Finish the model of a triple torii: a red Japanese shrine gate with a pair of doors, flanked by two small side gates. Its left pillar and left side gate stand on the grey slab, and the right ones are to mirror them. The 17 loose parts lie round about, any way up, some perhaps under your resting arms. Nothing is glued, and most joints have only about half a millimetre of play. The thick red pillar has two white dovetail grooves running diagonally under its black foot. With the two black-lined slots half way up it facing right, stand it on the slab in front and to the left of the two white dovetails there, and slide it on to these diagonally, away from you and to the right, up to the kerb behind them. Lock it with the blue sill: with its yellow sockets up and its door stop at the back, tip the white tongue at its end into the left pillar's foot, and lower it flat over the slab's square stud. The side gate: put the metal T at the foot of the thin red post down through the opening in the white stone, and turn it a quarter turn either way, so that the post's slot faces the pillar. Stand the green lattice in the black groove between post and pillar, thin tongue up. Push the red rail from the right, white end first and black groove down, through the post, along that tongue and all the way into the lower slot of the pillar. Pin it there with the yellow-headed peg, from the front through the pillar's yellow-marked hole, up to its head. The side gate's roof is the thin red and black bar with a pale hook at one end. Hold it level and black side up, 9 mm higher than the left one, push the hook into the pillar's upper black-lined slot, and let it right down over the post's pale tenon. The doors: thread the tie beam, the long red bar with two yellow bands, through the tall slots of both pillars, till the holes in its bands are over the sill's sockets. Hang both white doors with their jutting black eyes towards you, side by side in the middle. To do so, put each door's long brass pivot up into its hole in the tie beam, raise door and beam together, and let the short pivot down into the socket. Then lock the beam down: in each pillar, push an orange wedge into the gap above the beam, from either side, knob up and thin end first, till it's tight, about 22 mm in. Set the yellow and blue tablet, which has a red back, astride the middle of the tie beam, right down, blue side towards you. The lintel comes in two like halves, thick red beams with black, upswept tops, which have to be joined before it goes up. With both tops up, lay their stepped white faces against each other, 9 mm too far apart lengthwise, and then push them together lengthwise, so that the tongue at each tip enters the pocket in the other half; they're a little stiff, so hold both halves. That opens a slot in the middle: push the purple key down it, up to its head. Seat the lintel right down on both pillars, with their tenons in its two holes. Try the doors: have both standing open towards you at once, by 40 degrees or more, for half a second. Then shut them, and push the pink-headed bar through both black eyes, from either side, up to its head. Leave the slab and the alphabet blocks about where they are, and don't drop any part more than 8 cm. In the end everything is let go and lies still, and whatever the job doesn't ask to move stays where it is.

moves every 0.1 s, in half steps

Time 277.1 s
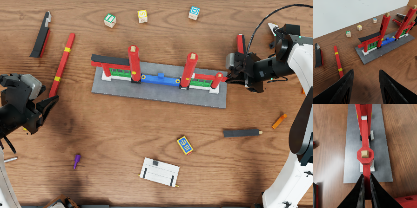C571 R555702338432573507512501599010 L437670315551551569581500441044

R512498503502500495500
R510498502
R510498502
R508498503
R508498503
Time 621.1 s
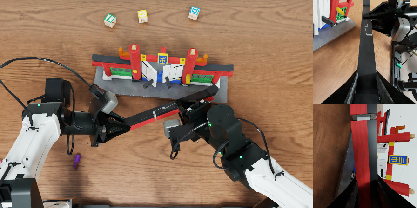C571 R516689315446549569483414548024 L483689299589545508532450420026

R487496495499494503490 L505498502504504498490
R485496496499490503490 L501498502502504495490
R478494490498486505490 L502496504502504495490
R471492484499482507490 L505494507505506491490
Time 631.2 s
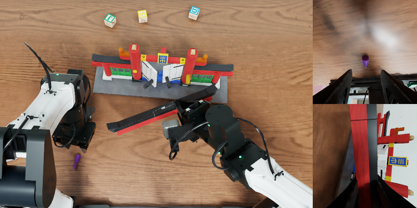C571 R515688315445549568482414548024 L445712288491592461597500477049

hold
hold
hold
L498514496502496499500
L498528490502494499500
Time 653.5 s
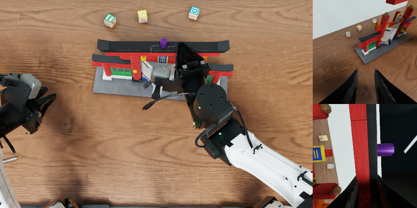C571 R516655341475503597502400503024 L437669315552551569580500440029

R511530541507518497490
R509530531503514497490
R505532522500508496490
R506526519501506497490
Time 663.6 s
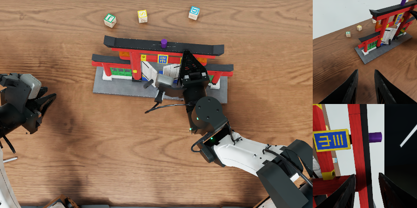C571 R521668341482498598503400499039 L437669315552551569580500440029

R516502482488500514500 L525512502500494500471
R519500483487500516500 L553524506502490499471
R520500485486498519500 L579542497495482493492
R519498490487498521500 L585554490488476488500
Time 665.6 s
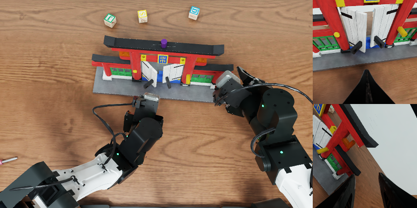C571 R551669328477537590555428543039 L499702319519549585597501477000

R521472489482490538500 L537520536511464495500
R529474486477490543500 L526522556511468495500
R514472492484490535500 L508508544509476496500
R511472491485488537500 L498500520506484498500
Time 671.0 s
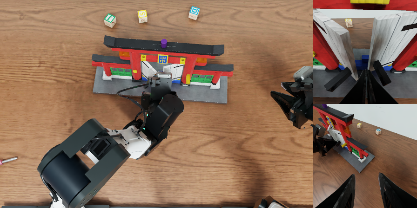C571 R577670318445550567578501563039 L505707338507545589600500492006

L506498484
L506496484
L507492486501500497506
L506490484503500497507
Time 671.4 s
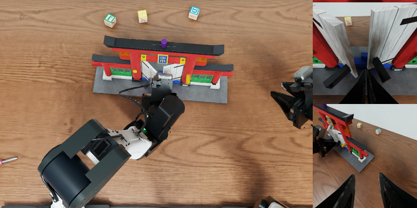C571 R577670318445550567578501563039 L506708337507546588600501491006

L506490482503498497508
L505492481
L503490481503496497506
L501492482501496497505
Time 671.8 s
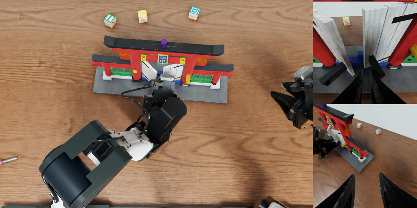C571 R577670318445550567578501563039 L507708336508546588600501490015

L496492485501496497516
L491490489501494497514
L489488489503494497520
L491488489503496497515
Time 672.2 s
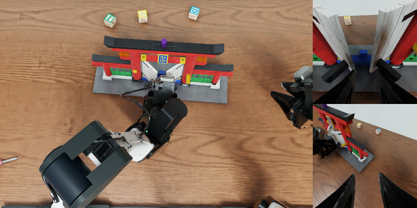C571 R577670318445550567578501563039 L506708336506546588600502492040

L493488490503498497521
L496486491502500495515
L501484491501500493520
L502482490501502493514
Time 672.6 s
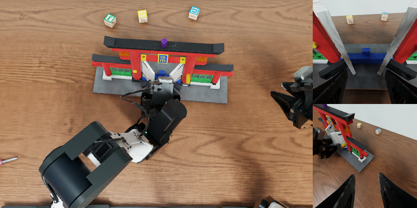C571 R577670318445550567578501563039 L505709335505547588600503493067

L501482493503502492519
L500480496503502492513
L494480496503500492515
L486480497504496494510
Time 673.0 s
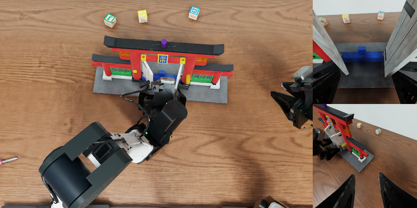C571 R577670318445550567578501563039 L507709334509548588599501489090

L484480498505494496505
L480480500505492496500
L480478500505492496500
L480478500505492496500
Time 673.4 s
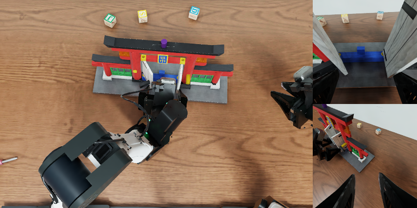C571 R577670318445550567578501563039 L507709334509548587599501489092

L480478500505494496500
L483480501506494498500
L487486501504494498500
L494492501
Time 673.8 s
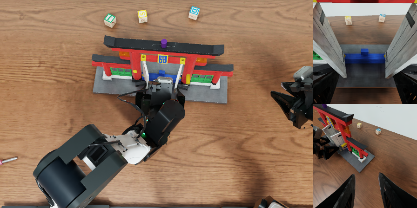C571 R577670318445550567578501563039 L505707334508546588600500491092

L496494502
hold
hold
hold
L501496487
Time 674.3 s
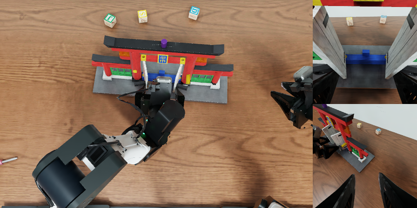C571 R577670318445550567578501563039 L505706334507545589600500492092

L502492475
L505488461
L507492451500504500500
L544482444510506498460
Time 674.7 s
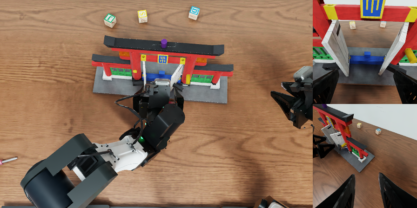C571 R577670318445550567578501563039 L504701330506542590600499494081

L574470444519504498460
L590466455524502501460
L589466475526498500460
L570482492520498502460
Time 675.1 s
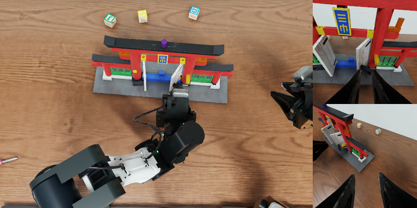C571 R577670318445550567578501563039 L517691324509528596600494492011

L541510509511498511479
L521526528502500514500
L521530539497502514500
L520530548496504511500
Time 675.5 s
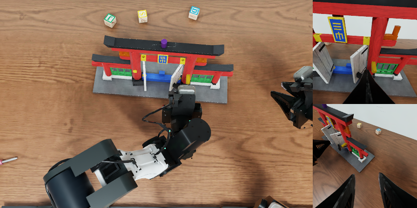C571 R577670318445550567578501563039 L519690329504523597600496496000

L527532547495508509500
L530534546495512509500
L518536527495514509500
L503536512493514509500
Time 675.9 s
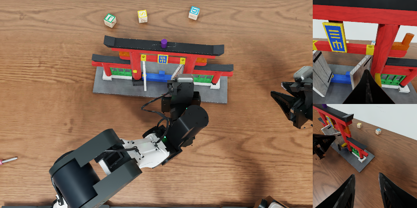C571 R577670318445550567578501563039 L518689336503522598600495498000

L498538501493514509500
L497542497491514510500
L499536498491514510500
L500530500492514508500
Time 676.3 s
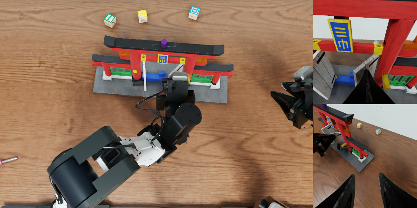C571 R577670318445550567578501563039 L514691338503523597600497498000

L501526502494512507500
L501524502493512505500
L502522504493514505500
L502520506493514505500
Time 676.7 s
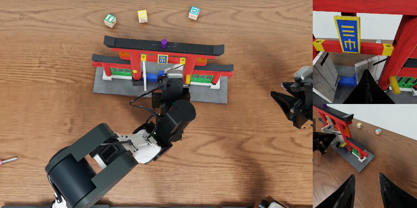C571 R577670318445550567578501563039 L511692340503524597600498498000

L505518507495514504500
L509516507495514504500
L509518507495514504500
L512518508493514505500
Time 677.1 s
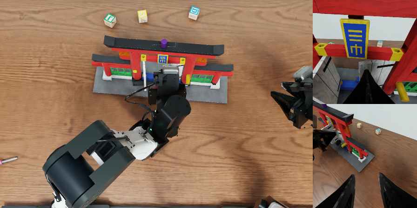C571 R577670318445550567578501563039 L509692342503523597600497498000

L515518504495514504500
L518518506495512504500
L518518507495512504500
L520518507495512504500
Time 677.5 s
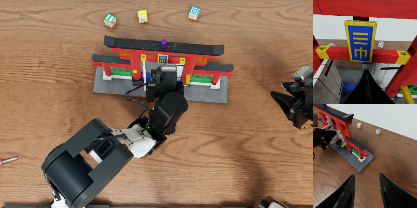C571 R577670318445550567578501563039 L507692344503524597600497498000

L523518508495512504500
L525518507495514504500
L527518506495512504500
L526518504495512504500
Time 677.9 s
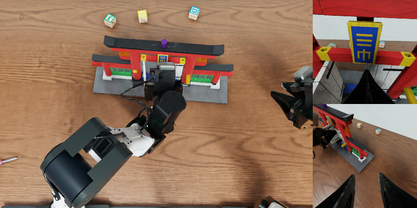C571 R577670318445550567578501563039 L507692345503524597600498497000

L529518503495512504500
L529518503495512504500
L528518503495512504500
L527518502495512504500
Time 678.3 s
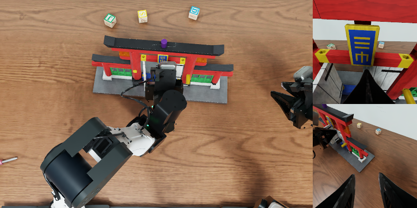C571 R577670318445550567578501563039 L508691345504523597600498496000

L524520501495510504500
L516524497495508504500
L510518498497506503500
L507510497
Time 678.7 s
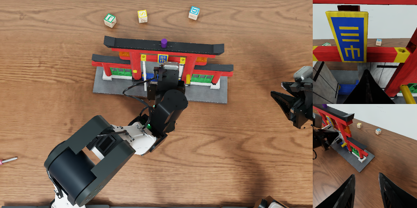C571 R577670318445550567578501563039 L510694345507526596600500493000

L506502498
hold
hold
hold
L500498489
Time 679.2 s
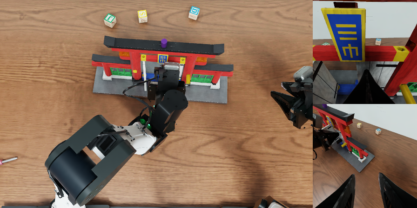C571 R577670318445550567578501563039 L510694345508526596600500492000

L502496475
L500492454
L491488439
L472466429
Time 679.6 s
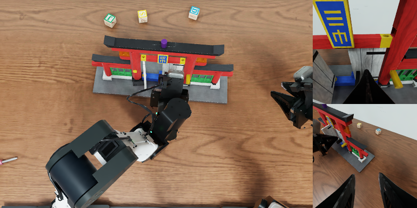C571 R577670318445550567578501563039 L512696339511528596599502488000

L460444426502492495500
L460440437503490492500
L433434455505490491500
L405434471504490494500
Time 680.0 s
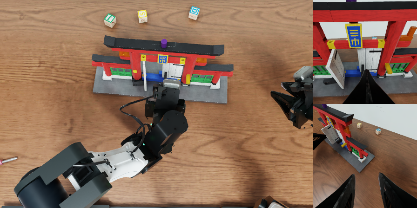C571 R577670318445550567578501563039 L507687329511527596599501488000

L393468478502490495500
L400502486502494495500
L419538484
L434560483496502506500
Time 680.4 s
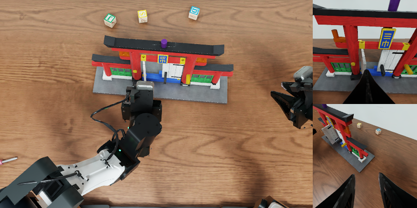C571 R577670318445550567578501563039 L493686328507524597600498493000

L444562485
L462556503496502506500
L476552519489502511500
L490526533493502505500
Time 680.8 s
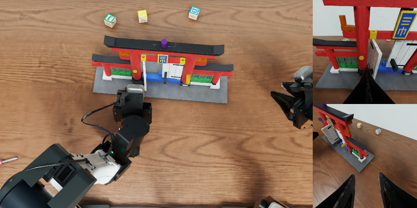C571 R577670318445550567578501563039 L487694330507526596600500493000

L498506542
L505498548
L503496549
L516498528
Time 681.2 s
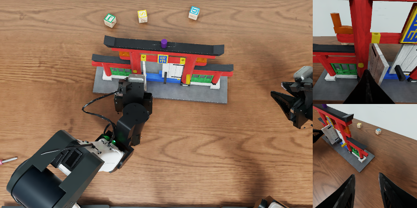C571 R577670318445550567578501563039 L488695337507526596600499493000

L530496509
L530498500
L525500498
L514500503
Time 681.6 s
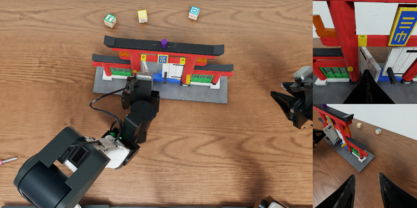C571 R577670318445550567578501563039 L493694338510526596599500489000

L512500503500494500500
L511498506502494499500
L512498508501494497500
L511498511499494498500
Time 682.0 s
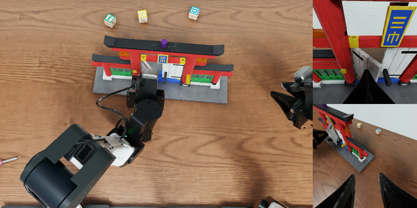C571 R577670318445550567578501563039 L497695339510526596599500489000

L511498511499494498500
L510498513501494497500
L508500514501494497500
L504500515499494498500
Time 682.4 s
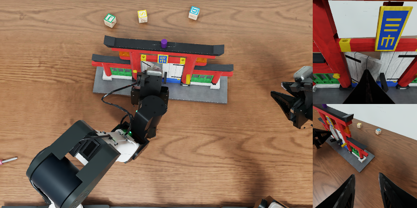C571 R577670318445550567578501563039 L499695342510526596599500489000

L503498516499494498500
L499496513501492497500
L498498512499494498500
L497500512499494498500
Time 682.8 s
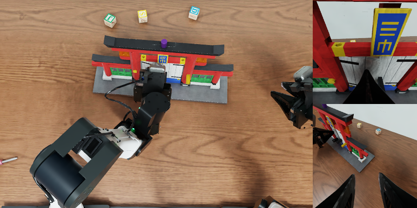C571 R577670318445550567578501563039 L501694344510525596599500489000

L498498512499494498500
L498500510
L496500511
L494502507
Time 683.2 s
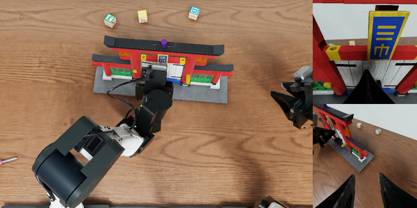C571 R577670318445550567578501563039 L502694345510525596599500489000

L493502505
L491502504
L491500504
L490500502
L490500502
L490500502
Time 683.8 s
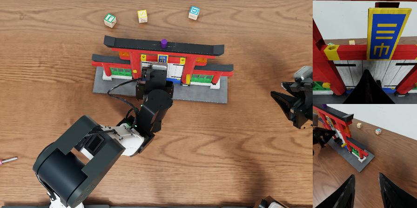C571 R577670318445550567578501563039 L502695345510526596599500490000

L491498504
L493498503
L494496502
hold
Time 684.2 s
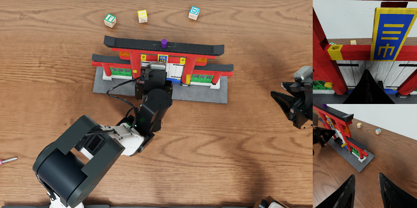C571 R577670318445550567578501563039 L501695346508526596600500491000

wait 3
L501494487
L502492473
L498484444
L493478418
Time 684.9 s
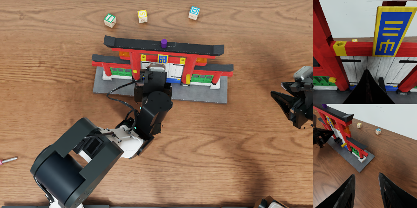C571 R577670318445550567578501563039 L501694342507527596600500493000

L494478431
L473484437496492491540
L452498434490486487540
L449496431490484482530
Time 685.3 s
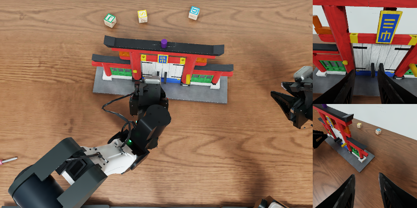C571 R577670318445550567578501563039 L496693332504530595600498496042

L438494442489480474509
L427504451486474471500
L437506464488478472500
L434508467487476471500
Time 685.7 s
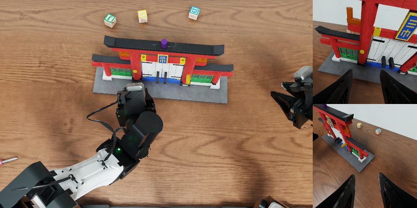C571 R577670318445550567578501563039 L487692326497538592599488508048

L423514463483472470500
L438514466486478473500
L441510469488478468500
L434520463484478468500
